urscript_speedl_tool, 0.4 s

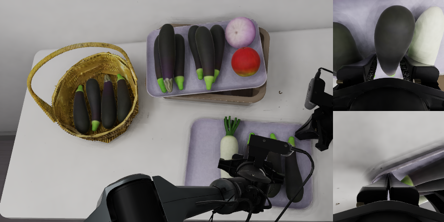R 198 845 316, -61 79 -3, -34 -30 -89, 0. L 67 838 246, 9 87 49, -95 -7 29, 40. Camera 863, -15 89 43, 99 17 0

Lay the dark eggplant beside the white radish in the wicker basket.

speedl(in_tool([0.000, 0.000, 0.000, 0.00, 0.00, 0.00]), a=5) # right
rq_move(255) # right
speedl(in_tool([0.000, 0.000, 0.000, 0.00, 0.00, 0.00]), a=5) # left
rq_move(217) # left
